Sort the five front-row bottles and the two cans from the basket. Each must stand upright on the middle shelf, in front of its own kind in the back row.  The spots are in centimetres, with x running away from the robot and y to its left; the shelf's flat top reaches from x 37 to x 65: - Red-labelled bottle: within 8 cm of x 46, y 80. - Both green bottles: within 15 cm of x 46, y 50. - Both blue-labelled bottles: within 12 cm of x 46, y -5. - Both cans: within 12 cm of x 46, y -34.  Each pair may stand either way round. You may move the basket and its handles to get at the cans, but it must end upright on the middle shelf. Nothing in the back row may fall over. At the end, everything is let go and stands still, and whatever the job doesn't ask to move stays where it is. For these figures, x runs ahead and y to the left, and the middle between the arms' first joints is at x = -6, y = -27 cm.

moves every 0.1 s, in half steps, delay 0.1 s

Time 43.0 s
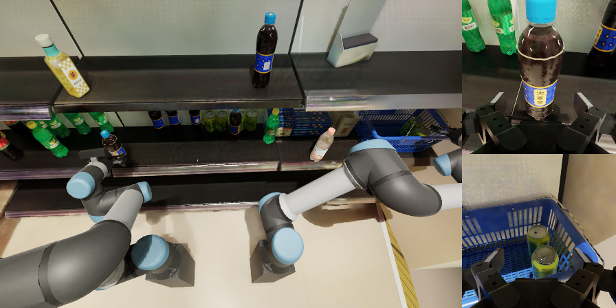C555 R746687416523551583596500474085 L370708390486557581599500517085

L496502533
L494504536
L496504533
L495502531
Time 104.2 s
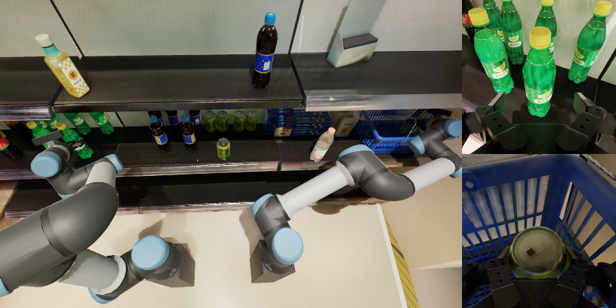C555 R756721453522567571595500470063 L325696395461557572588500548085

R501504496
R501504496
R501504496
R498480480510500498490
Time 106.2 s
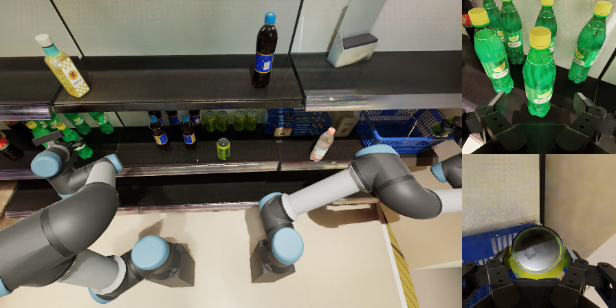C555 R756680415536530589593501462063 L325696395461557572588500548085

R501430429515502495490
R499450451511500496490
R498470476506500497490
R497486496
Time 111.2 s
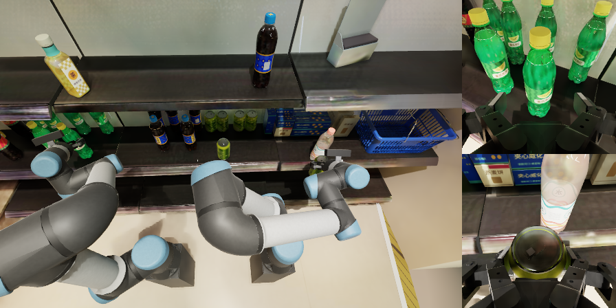C555 R603714385501577564600500499063 L325696395461557572588500548085

R412516579493488497490
R397514583493490497490
R383512586497490494490
R371508584501490494490
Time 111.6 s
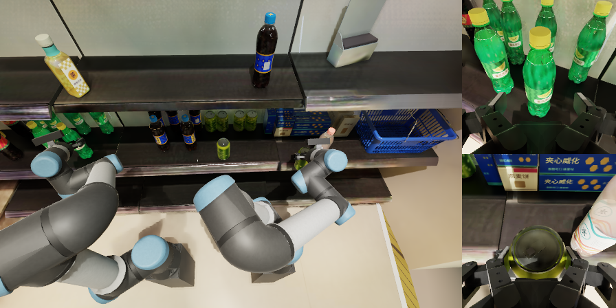C555 R586716399498580560600498506063 L325696395461557572588500548085

R358504580505490495490
R346500570510492498490
R340498559512492500490
R339496545514494501490
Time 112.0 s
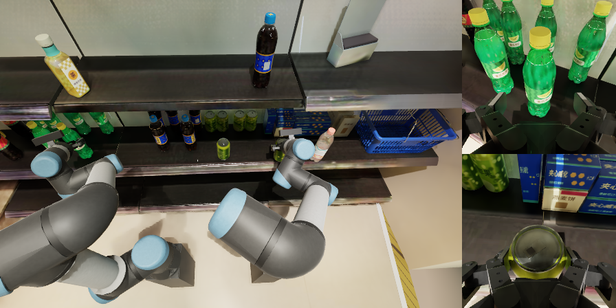C555 R559717412496577564599495512063 L325696395461557572588500548085

R343494532515494505490
R353490520516494507490
R370492509514494508490
R389492502511496506490
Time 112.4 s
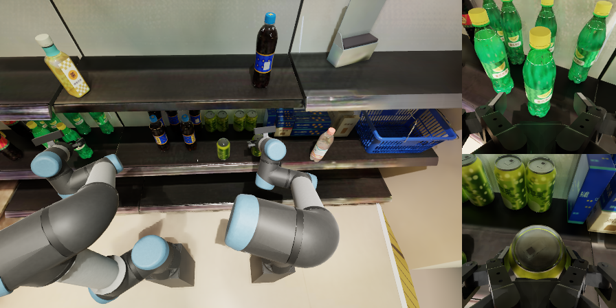C555 R532716416491571570599498516063 L325696395461557572588500548085

R416492499509498506490
R449494499507498505490
R480496500
R494498501
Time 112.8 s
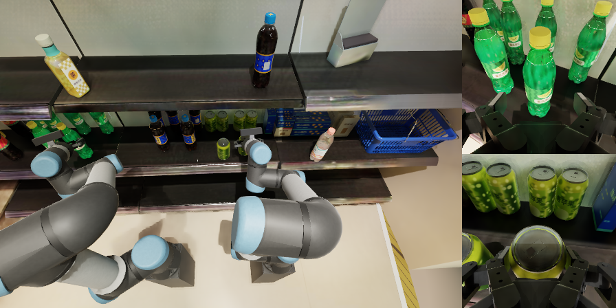C555 R521716416488567573599500517063 L325696395461557572588500548085

hold
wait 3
R500510502
R500522502
R500532500
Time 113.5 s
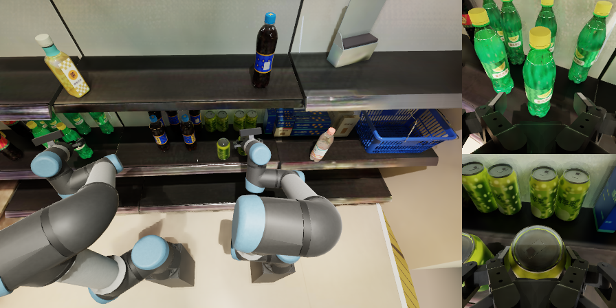C555 R521717416488567573599500517063 L325696395461557572588500548085

R500530498
R500524498
R500518500
R500510500500500500522
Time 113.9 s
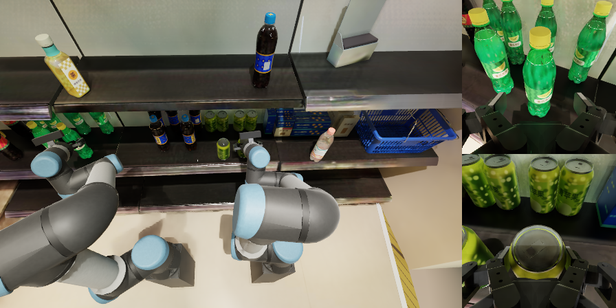C555 R521721416488567573599500517063 L325696395461557572588500548085

R500506500500500500522
R500502498500500500522
R500502498498500500518
R500502498498500500506
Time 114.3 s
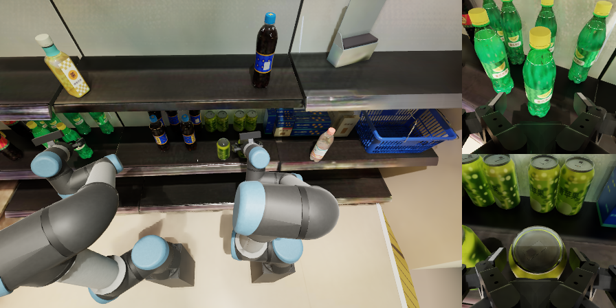C555 R521722416488567573599500517084 L325696395461557572588500548085

hold
hold
hold
hold
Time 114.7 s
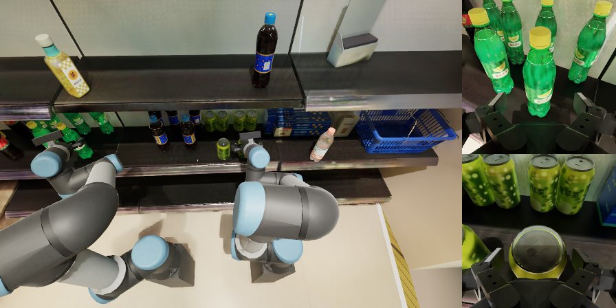C555 R521722416488567573599500517085 L325696395461557572588500548085

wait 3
R504482477
R508464454
R511448437
R511448437
R513450437
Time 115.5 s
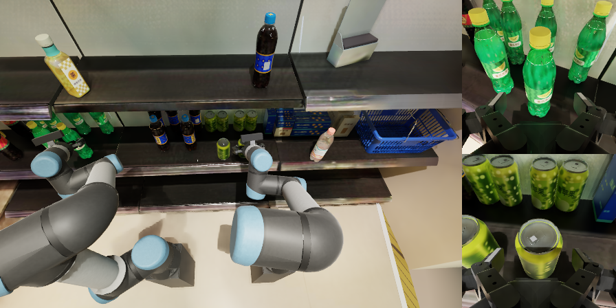C555 R522715407487567573599500517085 L325696395461557572588500548085

R513454435
R509470460
R505486483
R502500502
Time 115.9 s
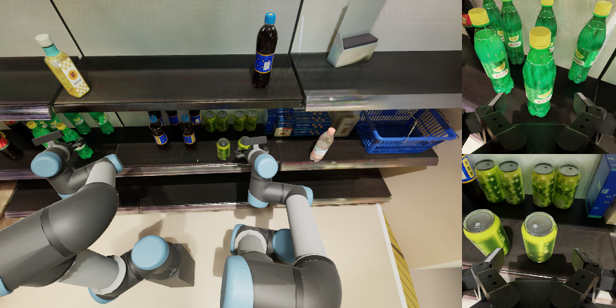C555 R523709399487567573599500517085 L325696395461557572588500548085

hold
hold
hold
hold
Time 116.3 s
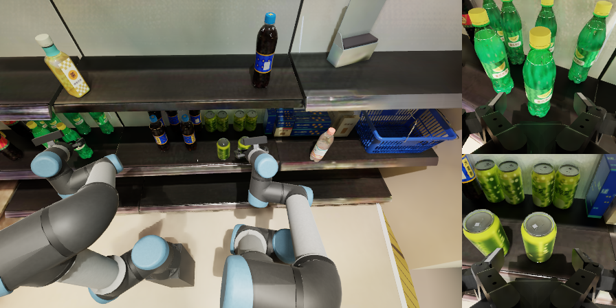C555 R524709399487567573599500517085 L325696395461557572588500548085

hold
hold
hold
hold
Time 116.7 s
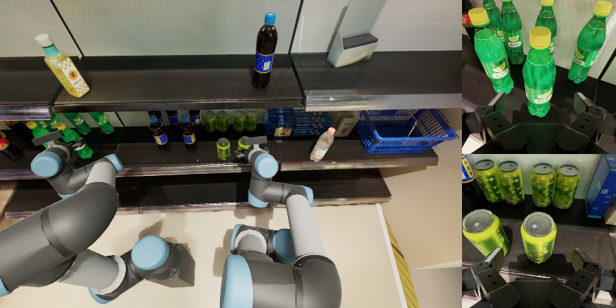C555 R524709399487567573599500517085 L325696395461557572588500548085

hold
hold
hold
hold
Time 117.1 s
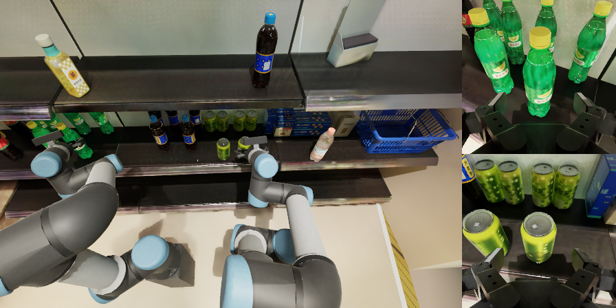C555 R524709399487567573599500517085 L325696395461557572588500548085

done
